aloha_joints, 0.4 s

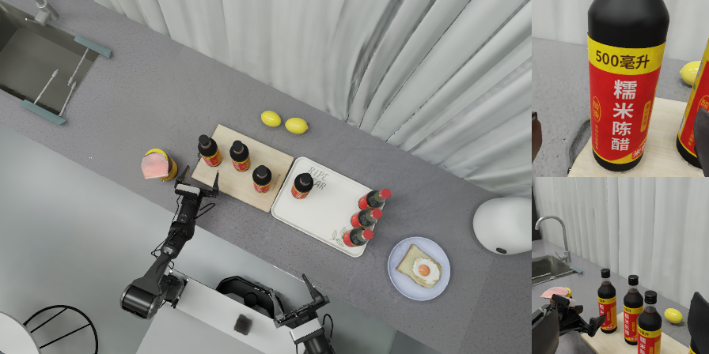R joints 47 56 -82 8 28 -5, 195 -61 431, 64 77 0, 77 -64 -2, 80. L joints 3 77 -37 -18 -26 12, 400 342 131, 95 21 -24, 21 -98 -1, 99. Camera 228 19 1418, 19 9 -98, 43 -90 0
[0.058, 1.338, -0.639, -0.322, -0.447, 0.213, 1.00, 0.814, 0.974, -1.428, 0.136, 0.494, -0.079, 0.81]

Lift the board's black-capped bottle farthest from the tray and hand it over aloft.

[0.074, 1.534, -0.814, -0.228, -0.553, 0.122, 1.00, 0.826, 0.972, -1.435, 0.096, 0.488, -0.049, 0.80]
